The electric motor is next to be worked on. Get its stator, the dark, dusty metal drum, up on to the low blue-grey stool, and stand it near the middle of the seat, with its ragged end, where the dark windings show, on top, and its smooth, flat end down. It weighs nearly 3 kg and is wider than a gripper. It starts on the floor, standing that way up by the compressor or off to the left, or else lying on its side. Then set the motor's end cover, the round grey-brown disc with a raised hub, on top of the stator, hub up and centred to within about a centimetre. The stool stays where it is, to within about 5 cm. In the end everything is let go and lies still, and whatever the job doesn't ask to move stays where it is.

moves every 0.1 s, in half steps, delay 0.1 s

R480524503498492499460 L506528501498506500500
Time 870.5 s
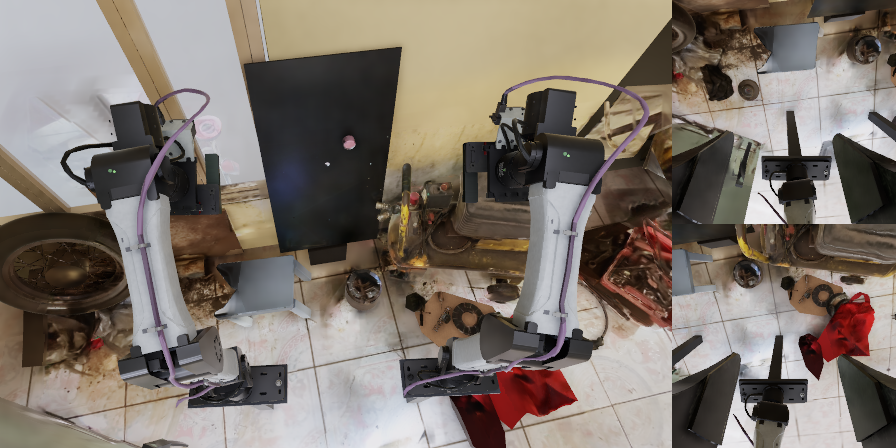C562 R571663352496586551600502504087 L435664344498588547600501502087

R462546503496484499460 L512556499496512501500
R446562505493478498460 L516572498494518501500
R442554506500476498460 L519564504503522503500
R442544508505476497460 L521554511509524504500
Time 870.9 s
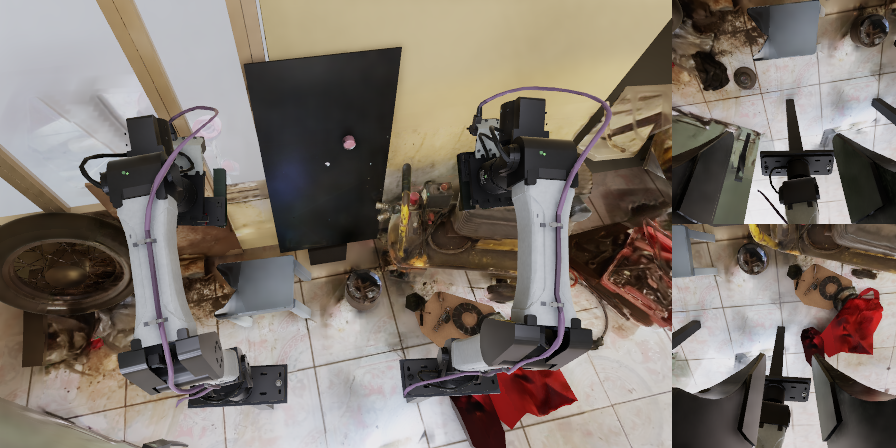C562 R564675352491590542599504514022 L436678342501593538600500497087

R446542507507478496478 L521554511509526504500
R447544509507478496500 L522556515509526502500
R447548511505478497500 L524560515508526500500
R448548513505478497500 L526560514508526500500
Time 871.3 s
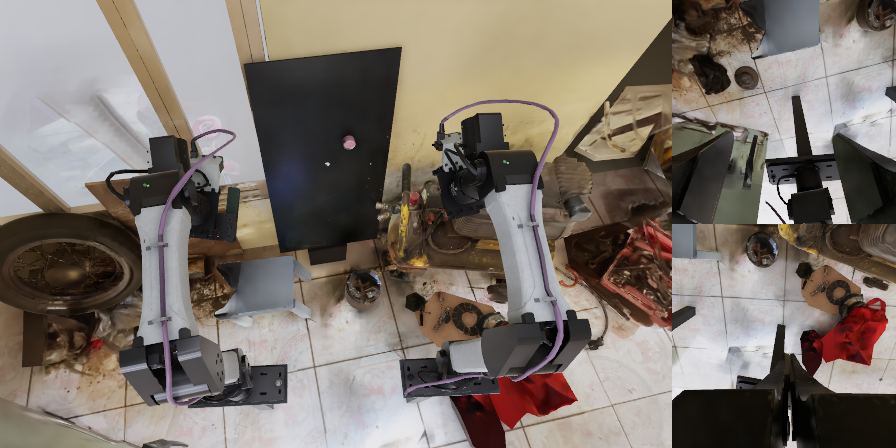C562 R554686352486592538596503527000 L438691342504594534599501487087

R448550515503476497500 L528558514510528500500
R450554516503476497500 L528558516510528500500
R450560516501476496500 L526558514510528498500
R453570518499474494500 L528560514510528498500
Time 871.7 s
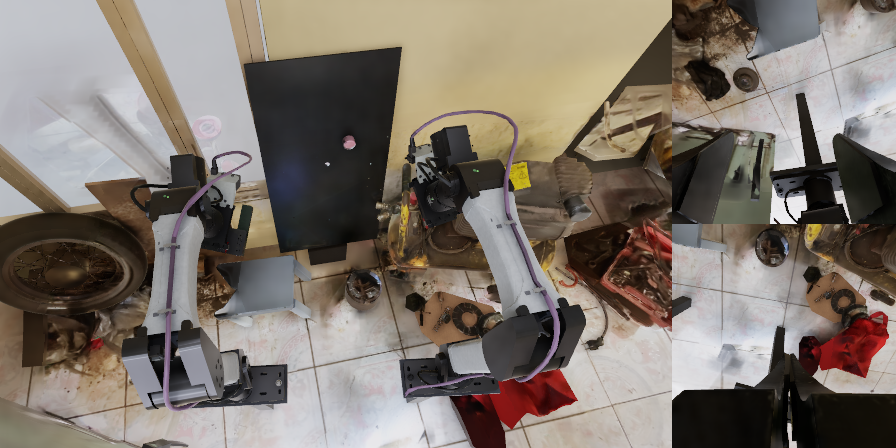C562 R546693353482592535593503537000 L441702341506595531597501477087

R454576521497472495500 L528562514511528495500
R458578521499472494500 L530562513511528495500
R460578522499472494500 L530562511511528495500
R458580522499470494500 L530564511513530493500
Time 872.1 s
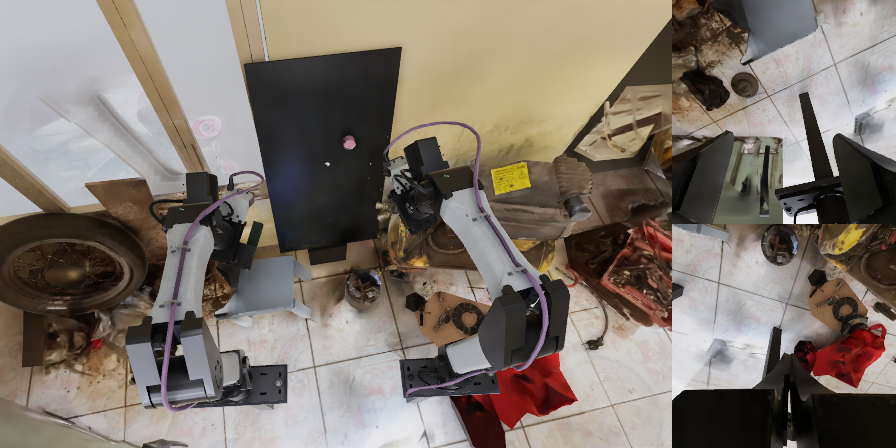C562 R539707355480594529586503550000 L443716340510595529594500465087

R461580524499470494500 L531566511511530493500
R462584523497470495500 L531568509513530493500
R466584521497470495500 L533570509512530491500
R468582520497470495500 L532574505512530491500
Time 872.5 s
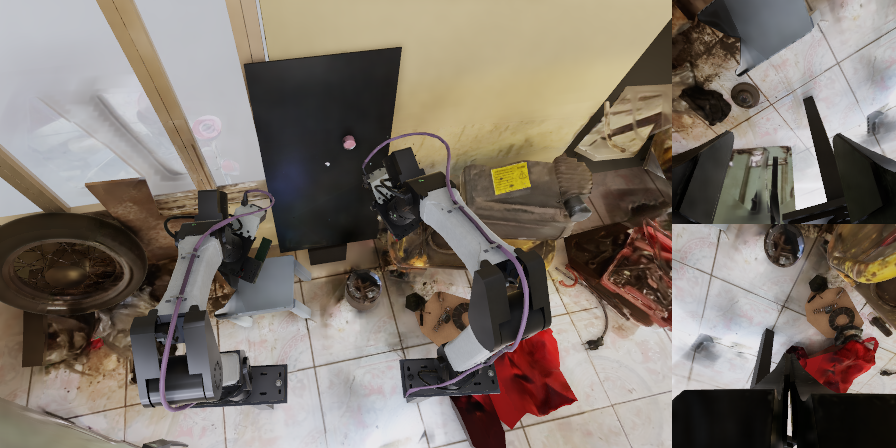C562 R534719358480595524580502560000 L446727338514595529590500456087

R468584520497468495500 L532576505512530489500
R467586518497468495500 L534574506514530488500
R469588518497468495500 L532572507514530488500
R471590515495468495500 L534572506516532488500
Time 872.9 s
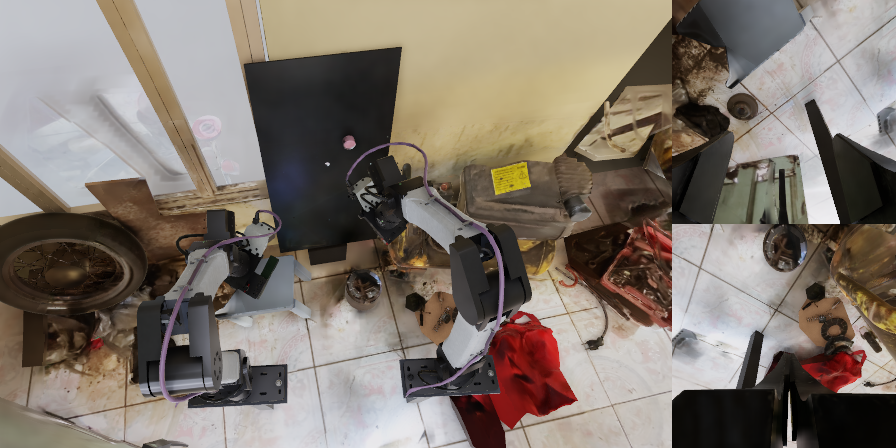C562 R529734361481596519571500571000 L449742335521594528583498445087

R471590515495468495500 L534572506518532488500
R473590515495468495500 L536570504520532487500
R473588515495468495500 L536568506520532487500
R474586519497468495500 L535568508521532487500
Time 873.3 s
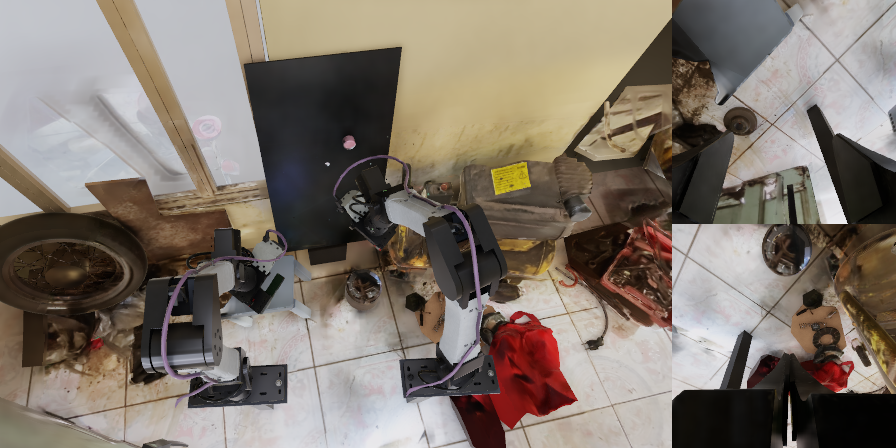C562 R526749363483598512561501579000 L451755331527592527576496435087

R473582523499468494500 L535568510521532485500
R474580529501470494500 L535568508521532485500
R476580530502470493500 L535566508523532484500
R482580529502472491500 L535564510523530484500
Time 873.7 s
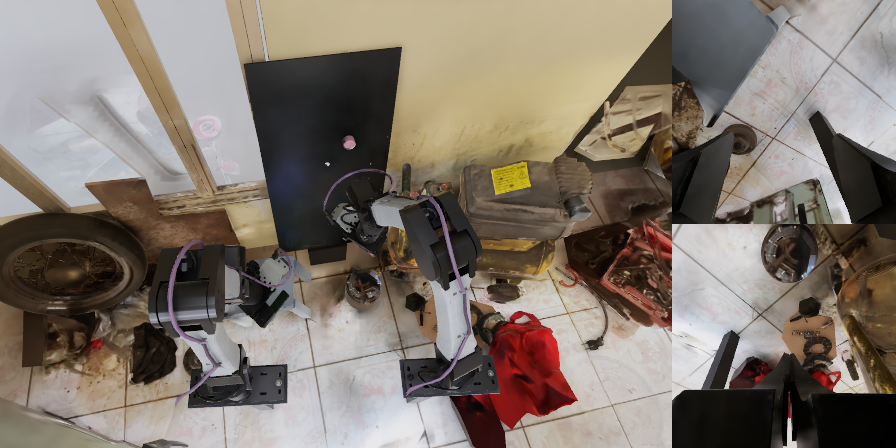C562 R523763365485599508550501586000 L454768327535590525567495426087

R492584527503472489500 L533564509525530484500
R498586527505474486500 L533564510525528484500
R504586526506474484500 L533562509525528484500
R508586525508476484500 L532562507524528482500
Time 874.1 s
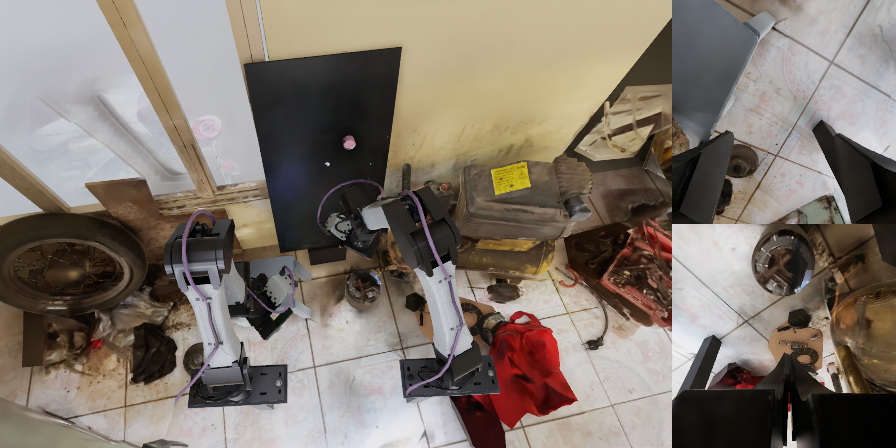C562 R523775368488599507542499591000 L457780324541588524559494419087

R512586526508476484500 L532562507524528482500
R514586525510478483500 L531562509524526480500
R517588527510478481500 L530562515526526479500
R516588525508480482500 L530562513526526479500
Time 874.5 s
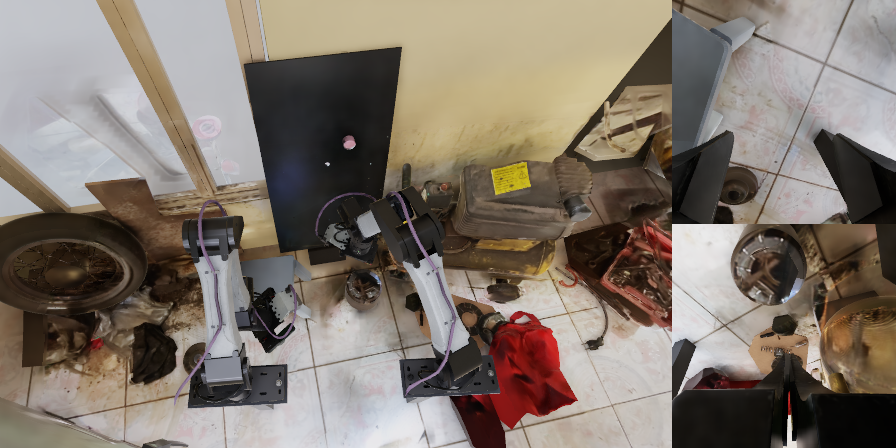C562 R525791371495599510532492594000 L460794320550584522548494412087

R516586525508480484500 L531562507522526478500
R517588521507484486500 L532562494520524479500
R517588519505486488500 L533564492517524477500
R517584519503488489500 L532560486515524478500
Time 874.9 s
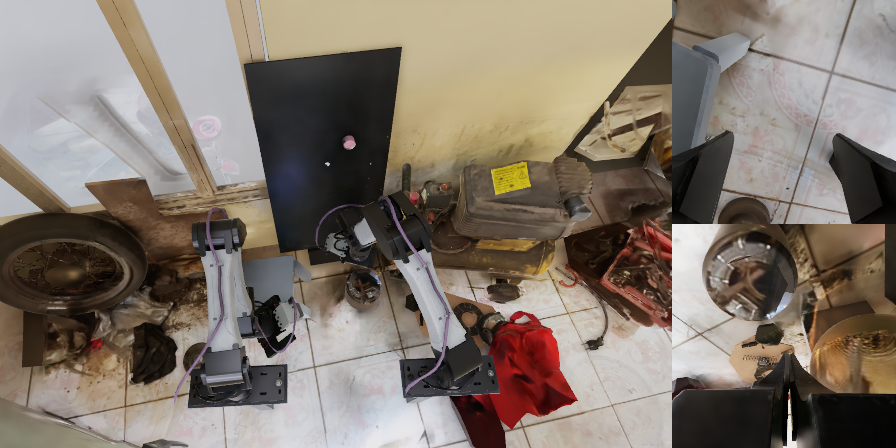C562 R527805374499599513525488596000 L463806319557579522538498408087

R515562513502492491500 L529540491512518481500
R514550509502494491500 L522514497508512484500
R516544508501496494500 L520498497505508486500
R516546508499496494500 L518494498503506489500
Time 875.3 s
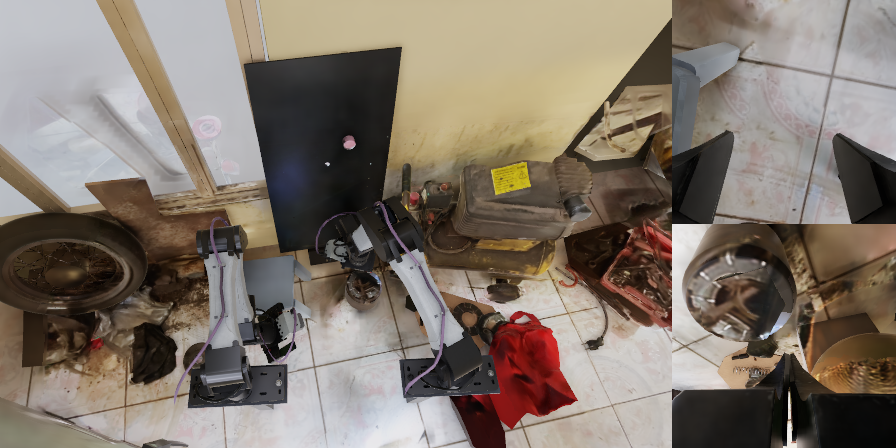C562 R527813376500599515522485597000 L464812318561576521533501405087

R519544502497498495500 L516496498502504489500
R522540497496498493500 L516496496502504489500
R521534495496498493500 L515496494499504488500
R521532495497498495500 L515498494500504490500
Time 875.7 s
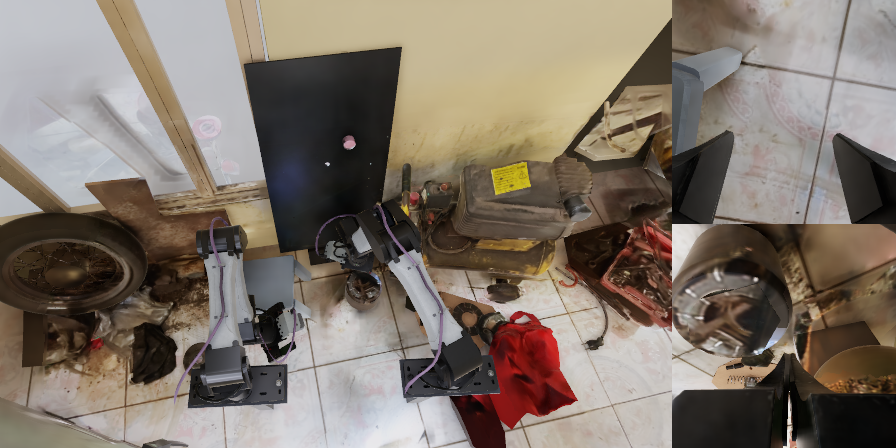C562 R527818377500599515521485597000 L465811319562575522531502405087

R521530495497498495500 L511500493498502492500
R521530495497500495500 L507500488
R520530497497500495500 L503502489
R519524495494500493500 L500502492
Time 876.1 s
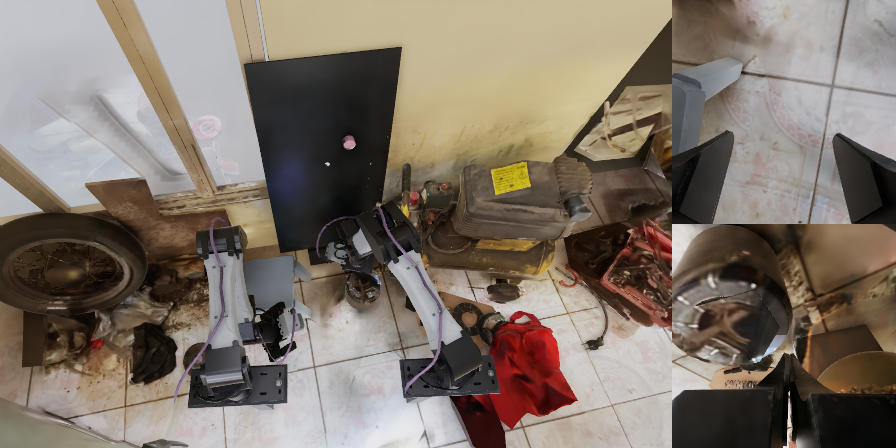C562 R528821377500599516521484597000 L466811319565572522530502405087

R519518493494500493500 L498502492
R520514489494498493500 L498502492
R520512487494498493500 L501502494
R521514487494500493500 L501502496
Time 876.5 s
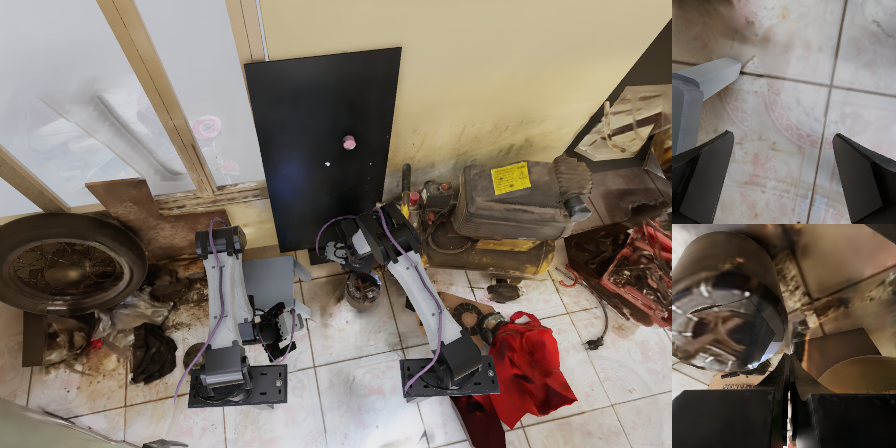C562 R527822379500599517521484596000 L466811318565573522531501405087

R521514485494500493500
R520512487494500493500
R514508488495500495500
R506502492
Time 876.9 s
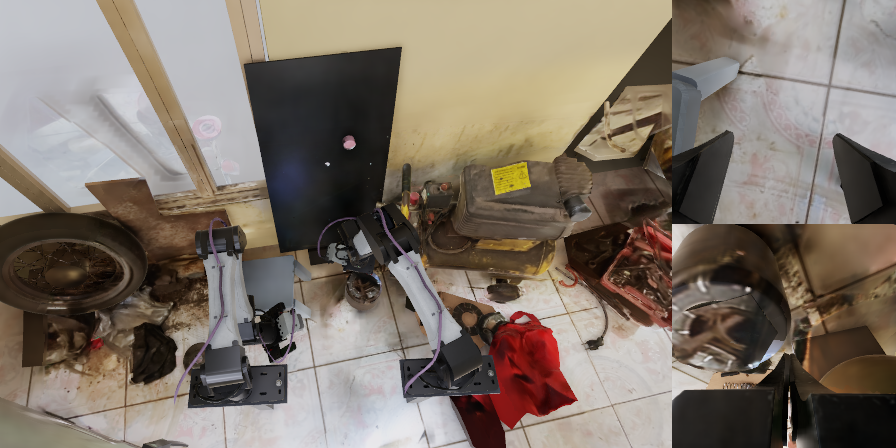C562 R529823378501599516520484597000 L466811318565573521531501405087

R502500493
R502500493
R502500493
R501500496
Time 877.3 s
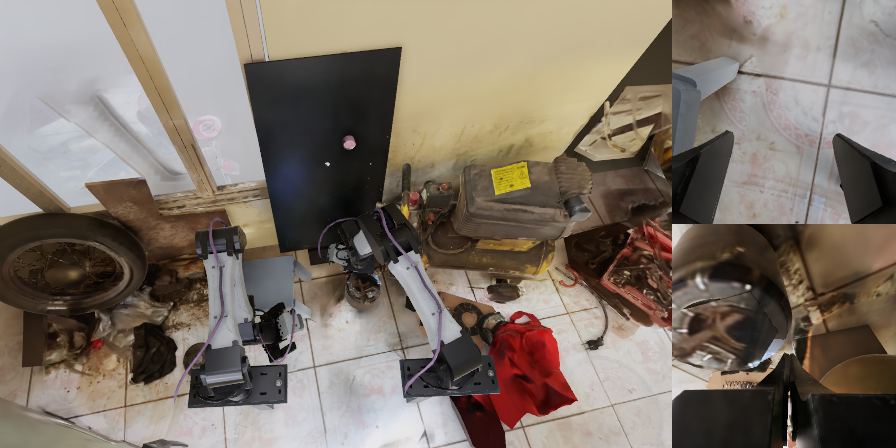C562 R530823377502599515520485597000 L466811318565573521531500405087

hold
hold
hold
hold
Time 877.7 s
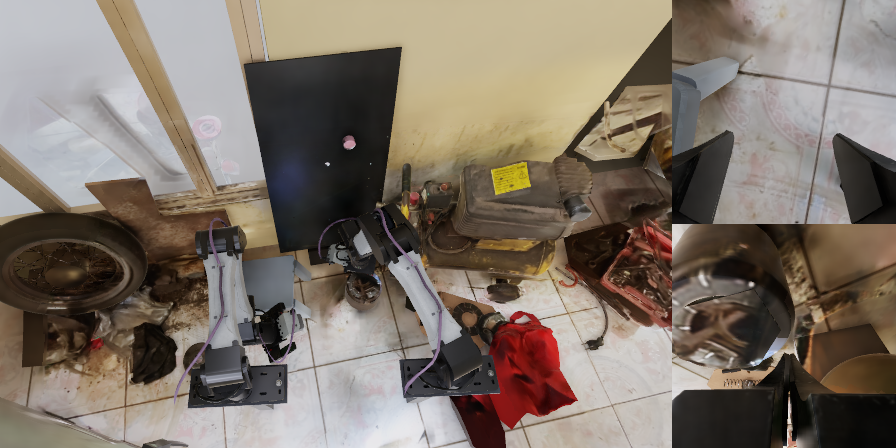C562 R530823377503599514520485597000 L466811318565573521531500405087

R499526506
R500554510
R504576509
R509582496
R513584485
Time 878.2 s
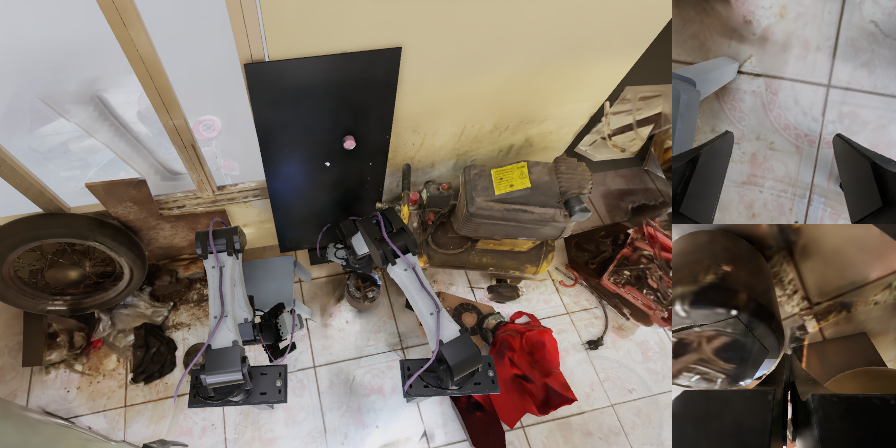C562 R529829381503599517520483596000 L466811318565573521531500405087

R514578474494500501500
R503552460490500502500
R497540447488500503500
R497534437486500503500
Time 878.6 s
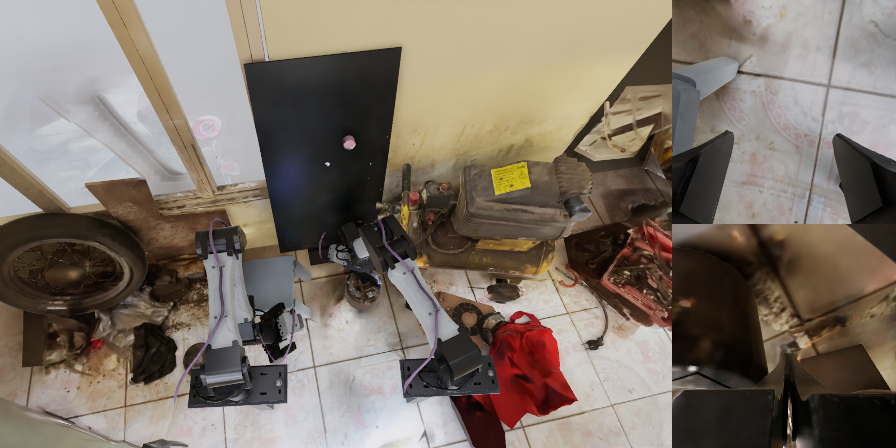C562 R531836385505598521520479596000 L466811318565573521531500405087

R498532433486500503500
R501536419482502502500
R501540403476502502500
R503542384469502501500
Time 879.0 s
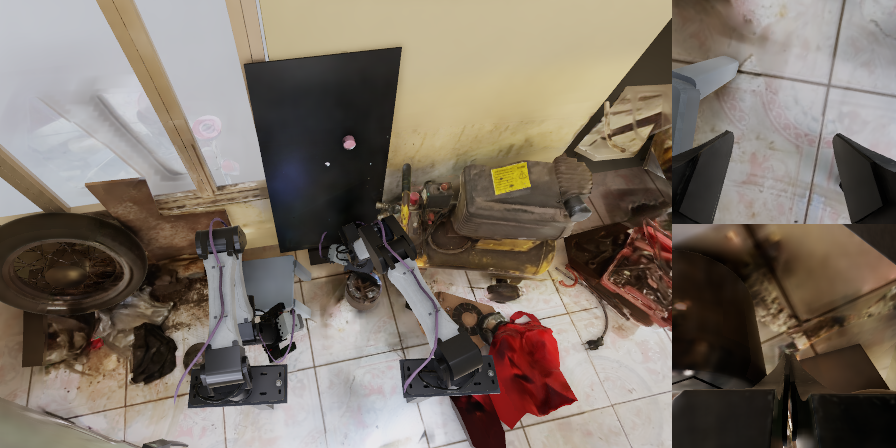C562 R531837385505597523520477595000 L466811318565573521531500405087

R503544368464504503500
R502544354461506501500
R502544354459506502500
R502544355459504502500
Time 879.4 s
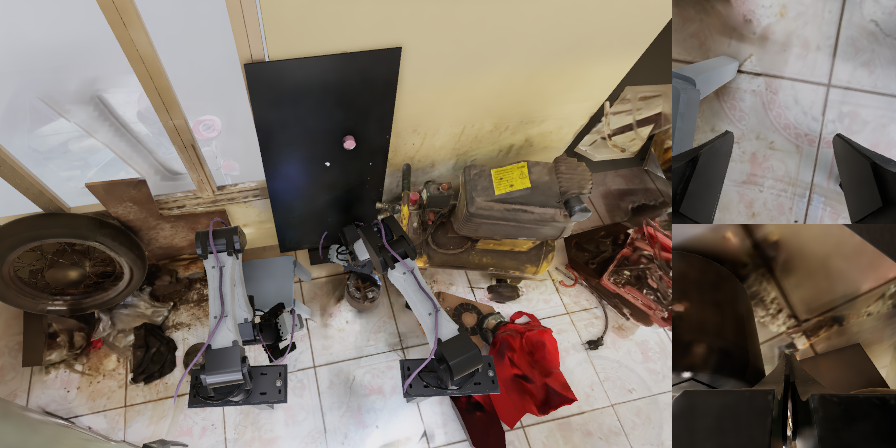C562 R531837385505597524520476595000 L466811318565573521531500405087

R501542360459504502500
R502544345455504503500
R501542350455504503500
R502542354457504502500
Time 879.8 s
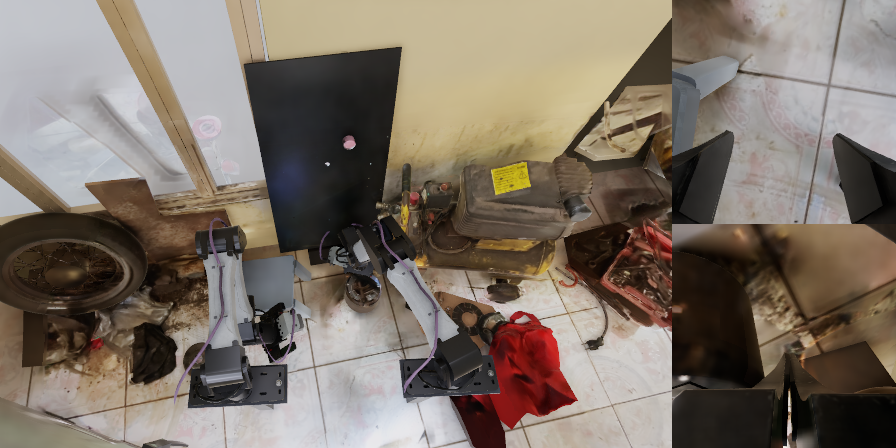C562 R531837383505597523522476595000 L466811318565573521531500405087

R501540358457502502500
R499538350457504502500
R500538354458504504500
R500538356458504504500
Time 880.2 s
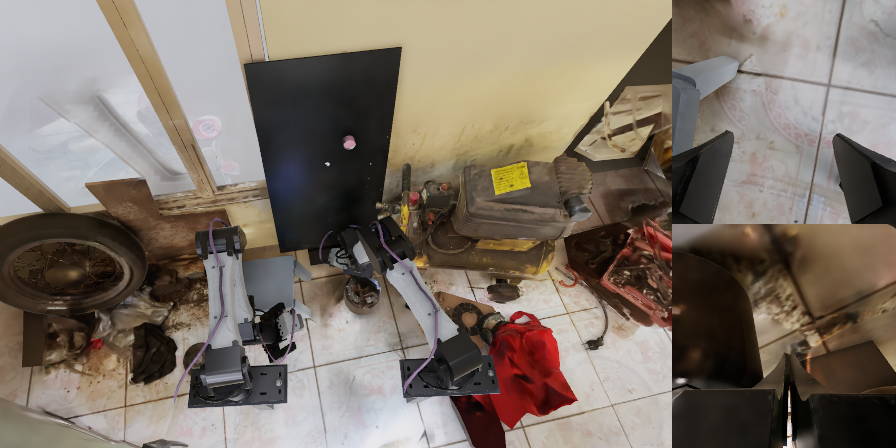C562 R531838381505597522523477595000 L466811318565573521531500405087

R497536351458506504500
R498534356458504504500
R494532349458506504500
R494530355460504504500
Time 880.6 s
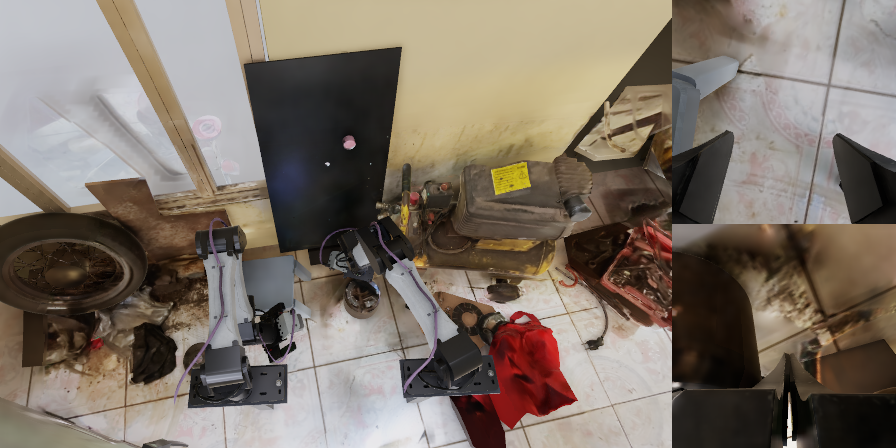C562 R531838378505598520525479595000 L466811318565573521531500405087

R490528350460508504500
R488524347460510506500
R490522356462508505500
R488520355462510505500
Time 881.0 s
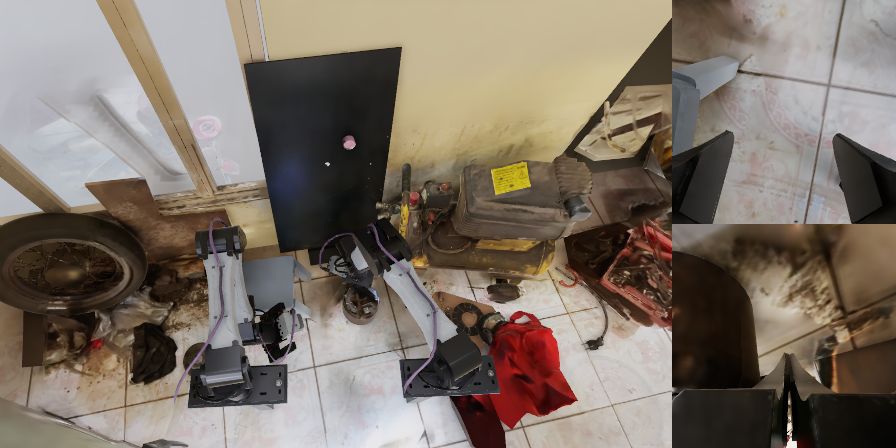C562 R530840371506598516528483595000 L466811318565573521531500405087

R483516360463510507500
R480512365465512507500
R478508365467512508500
R474506368469514509500
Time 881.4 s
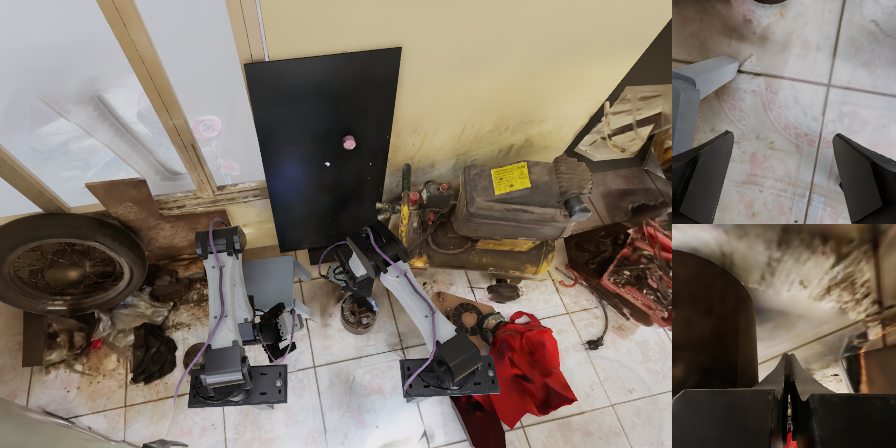C562 R529841362506599511531487594000 L466811318565573521531500405087

R471502373469514509500
R467500380472514511500
R463498390474514510500
R462496394476516512500
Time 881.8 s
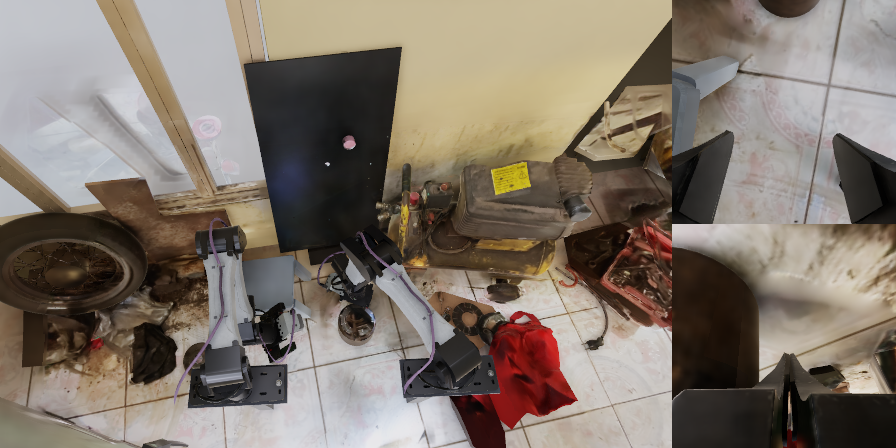C562 R528842352506600506536492593000 L466811318565573521531500405087

R457492399477516514500
R456492402479518513500
R453490406479516513500
R449488409479516515500
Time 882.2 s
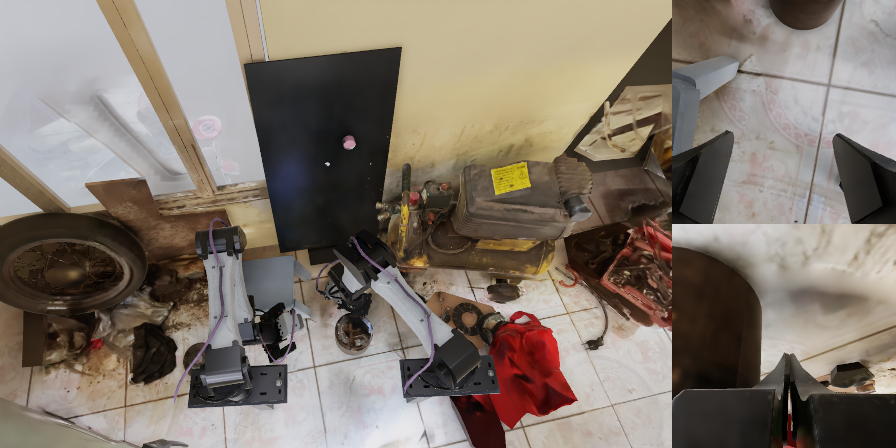C562 R526842344506600503541495591000 L466811318565573521531500405087

R447488416481516517500
R445486419481516517500
R446486429481516517500
R448484438483514516500
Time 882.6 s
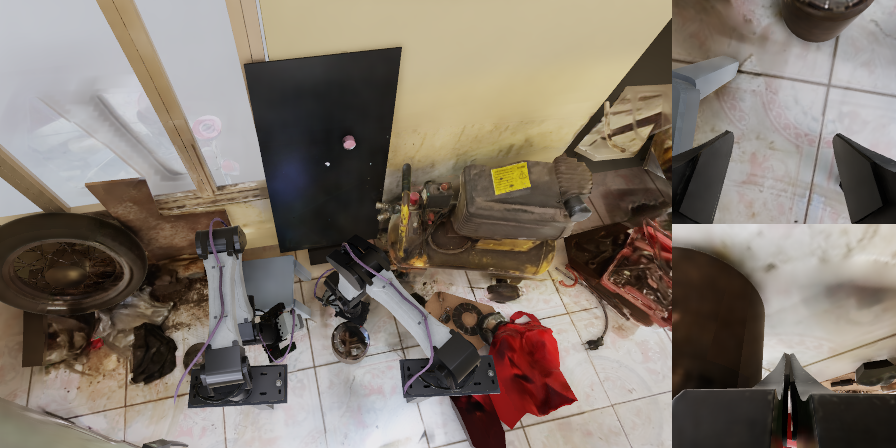C562 R523842337506600500545498589000 L466811318565573521531500405087

R451484450486512518500
R454484456486510518500
R456484470490508517500
R456484478492506516500
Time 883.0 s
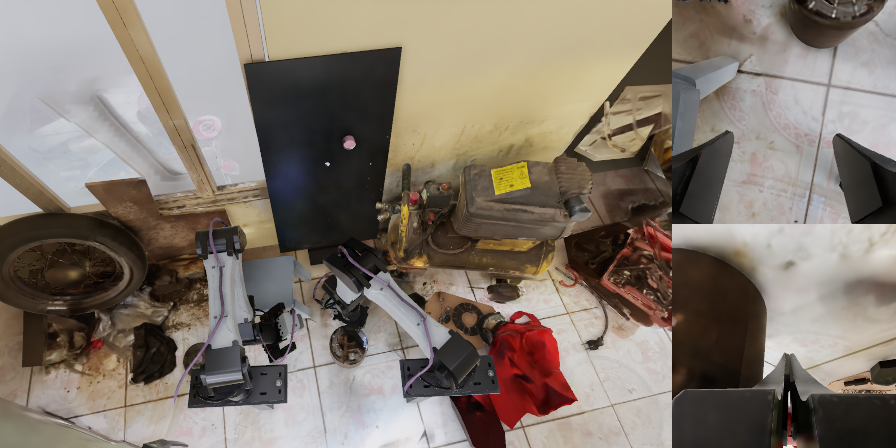C562 R523842334505600499548499588000 L466811318565573521531500405087

R456484480494506516500
R455484486496506515500
R457482492497506515500
R456482498499504515500
R457482500501504514500
R457482500501504514500
R455482501501504514500
R457482500501504514500
R457482500501504514500
R459484500499504513500
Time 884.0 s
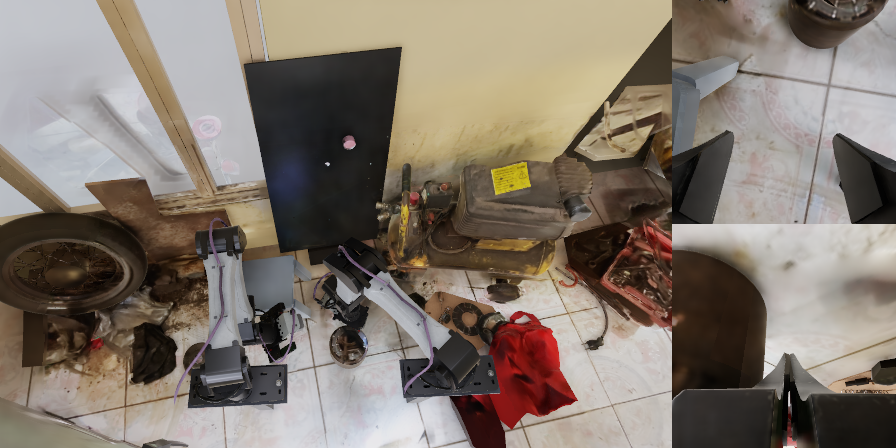C562 R522842334504600500549498587000 L466811318565573521531500405087

R465488498498502511500
R474494494496502509500
R478496493496502509500
R480496495496502507500
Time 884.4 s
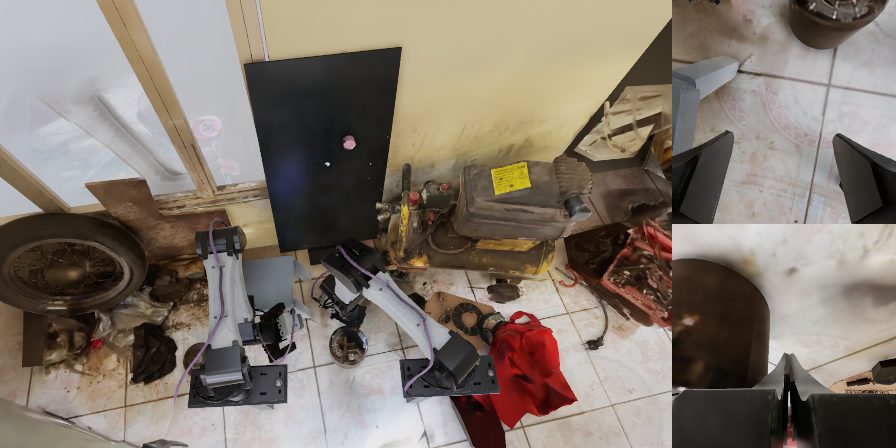C562 R520840335502600500549499587000 L466811318565573521531500405087

R488498493495502505500
R492500494
R495502495
R497502497
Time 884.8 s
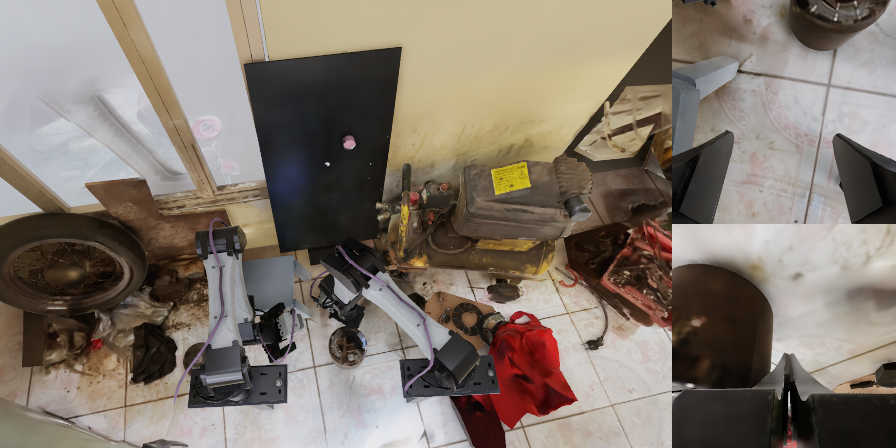C562 R518840334500600499550500586000 L466811318565573521531500405087

hold
hold
hold
hold
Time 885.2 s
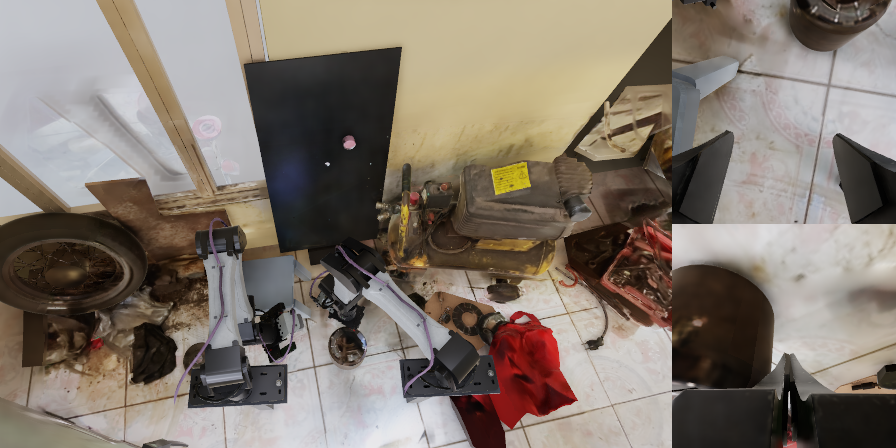C562 R518840334500600499551501586000 L466811318565573521531500405087

hold
hold
R503502497
R507502496
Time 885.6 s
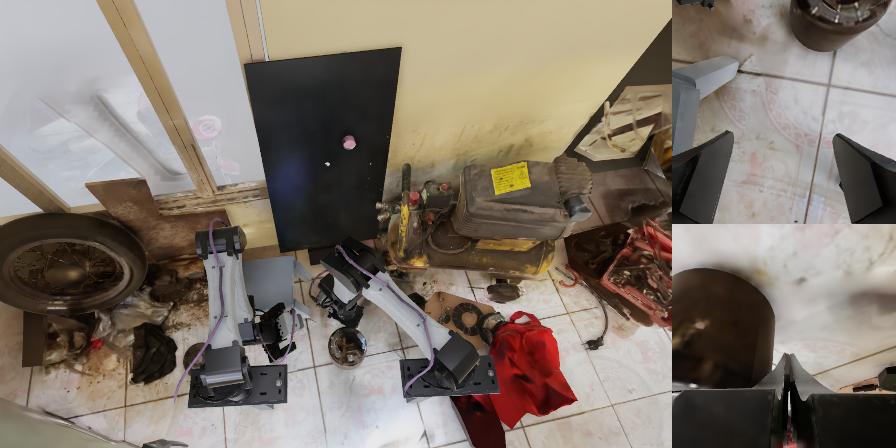C562 R517840334498600499551502586000 L466811318565573521531500405087

R507502496
R507500496
R525490517506492509500 L499514496500500492500
R542478537513484521500 L500528492498498484500
R554472543519480535500 L503540485496498476500
R561470549524478539500 L507540471493500471500
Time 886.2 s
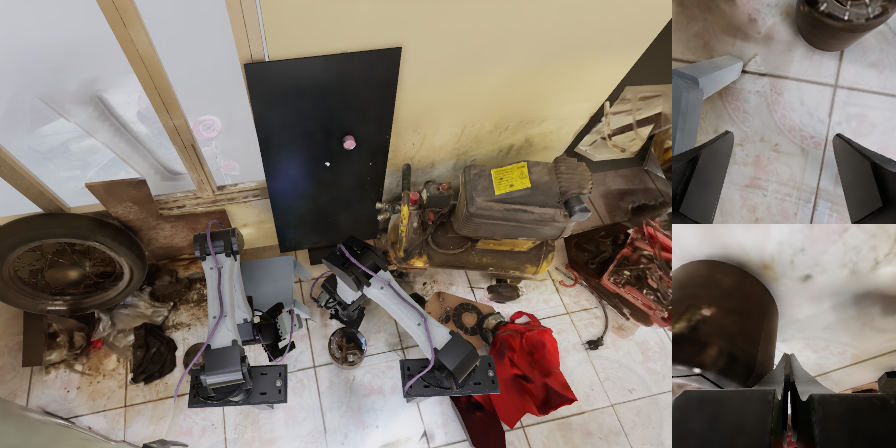C562 R522838331491599495546509588000 L464816320567571524533501406087

R545472567536476545540 L514536464490504467500
R528470580545472551540 L519532460490504465500
R517470580550470552540 L523530459489504464500
R518472574550470552540 L527528457489504462500
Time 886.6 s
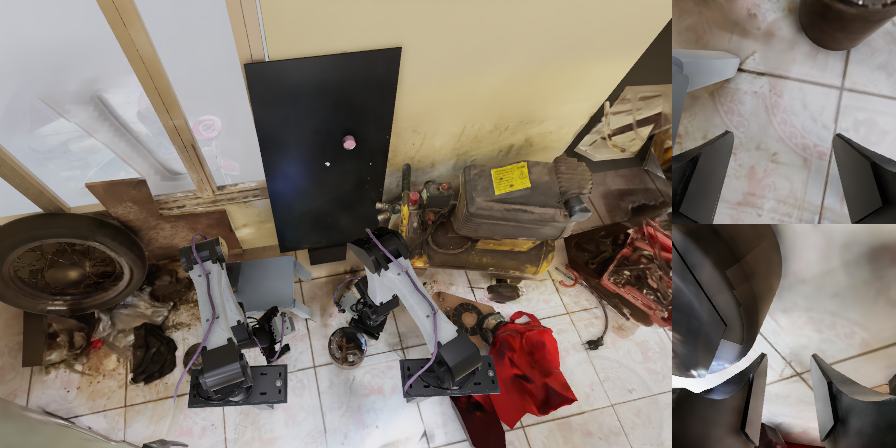C562 R531835329470595497538515591044 L463825319573563525533498406087

R518476555547472550540 L529526458489504464500
R518482533544472547525 L532520461490502465500
R518494500537472544507 L533512465491502469500
R519502469531472542500 L532508470491500473500
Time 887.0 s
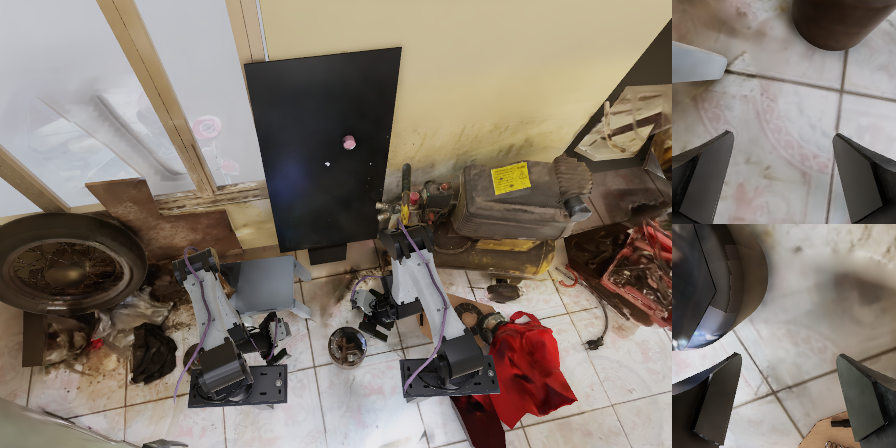C562 R532832333448585505527511596085 L464832318579556523531495405087

R512504454529472542500 L527504475494498475500
R505502453527474545500 L524502480494496477500
R488504451527476545500 L520494481493496481500
R473510457527478545500 L518486481492498483500
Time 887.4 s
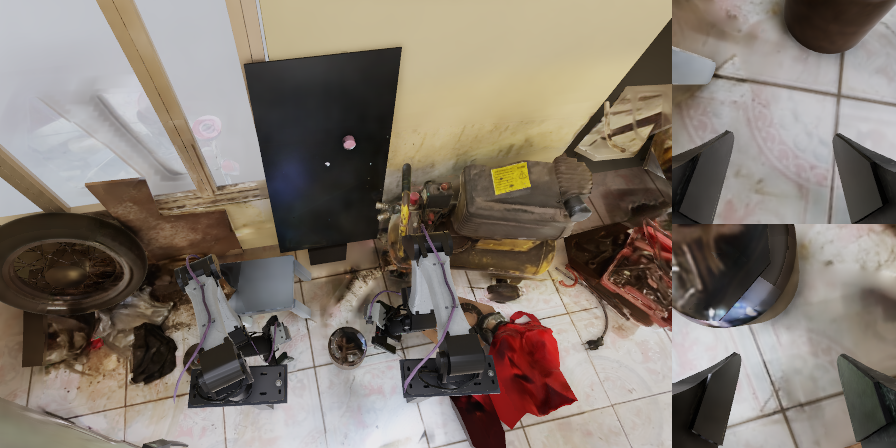C562 R533833324426567504514509599086 L466837316583551523530494405087

R460514452523478544500 L516482482490498486500
R451516450519482543500 L515482484490498486500
R455508468515490529500 L515484486493496487500
R461502485515496519500 L513484487493496487500
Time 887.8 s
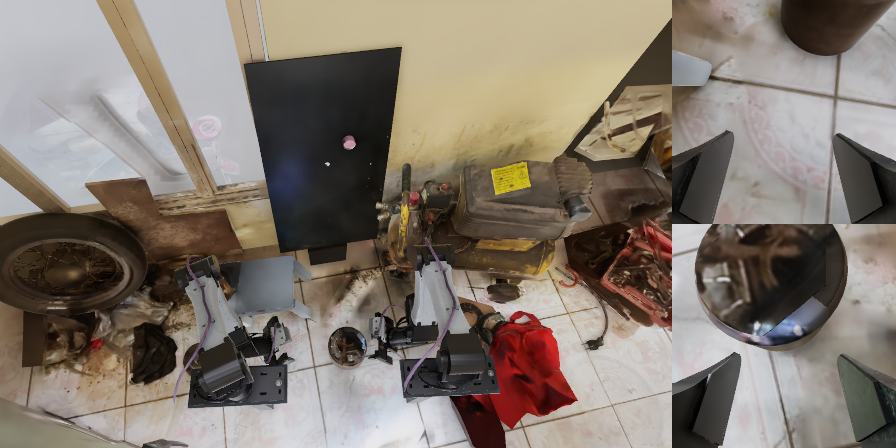C562 R525836316413549498502507600086 L466836316584550523530493405087

R468496506514500509500 L511486487493496489500
R477498524515506503500 L509488487492498492500
R483498523513506501500 L508492490495500495500
R485498516511506502500 L504496493
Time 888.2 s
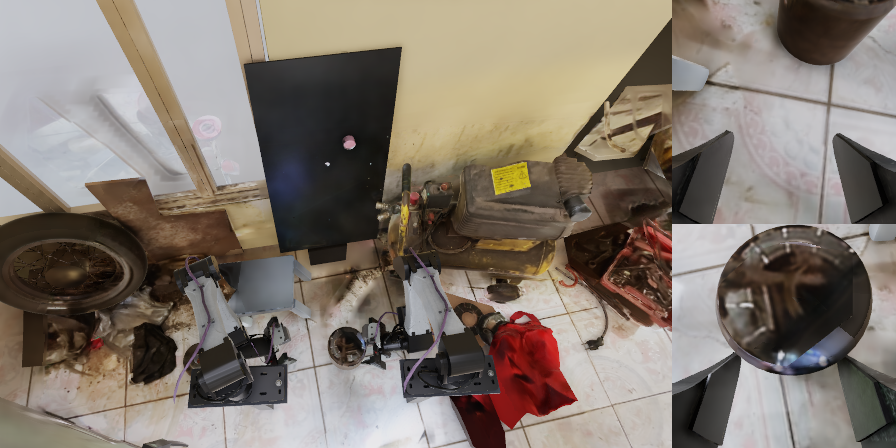C562 R520835315411546497500505600086 L468834315585547523531489405087

R488496517511502503500 L501498496
R486494520512500505500
R480492527514496509500
R473490533517494510500
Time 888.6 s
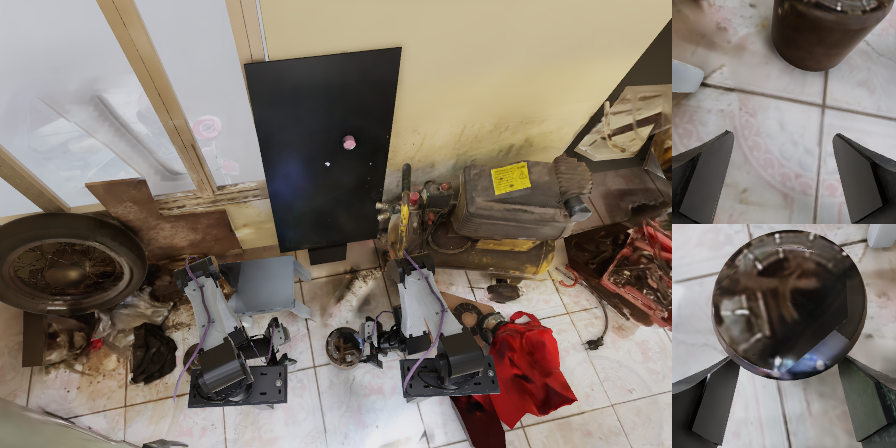C562 R518835315411545497499506600087 L468834314586546522530489405087

R466488539518492514500
R461486542518490514500
R457484545516490515500
R454484546514488515500
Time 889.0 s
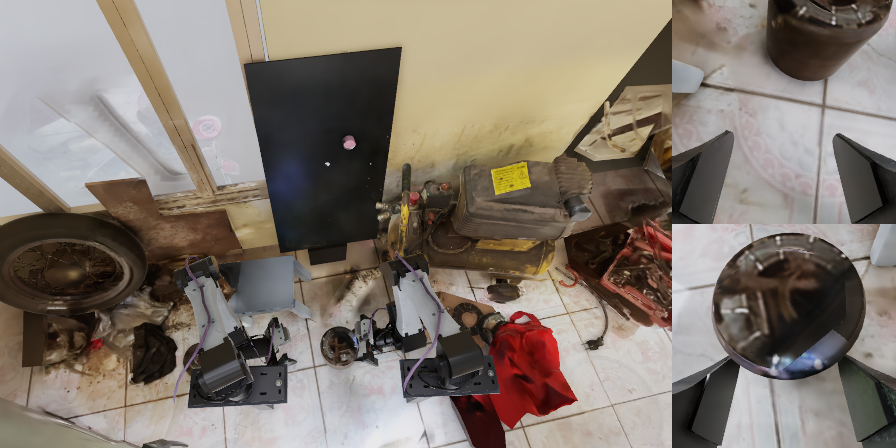C562 R514835317409542492494506600088 L468834314586546522530489405087

R448484548512488516500
R444484549510486516500
R443482547508486517500
R441482545506486515500
